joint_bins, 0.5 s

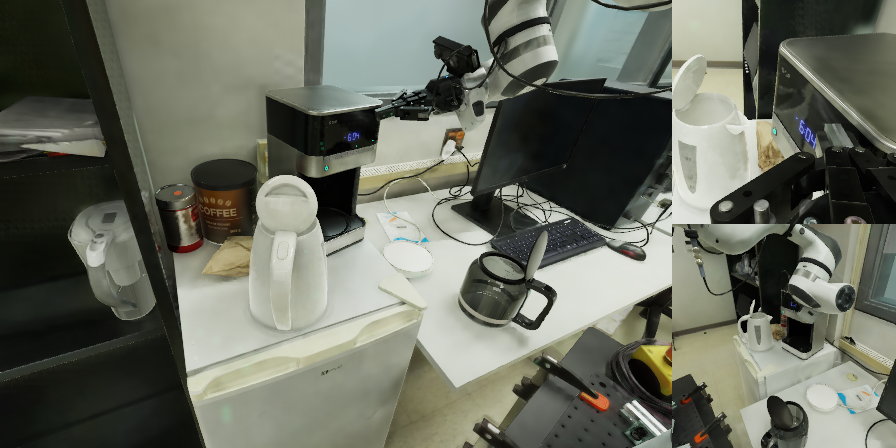R joints -11 20 -12 -106 79 98 51, 668 -7 478, 38 88 -29, 92 -37 9, 0. Camera 159 496 658, 65 -52 -55, -59 -81 7

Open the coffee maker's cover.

129 128 127 129 127 128 128 0
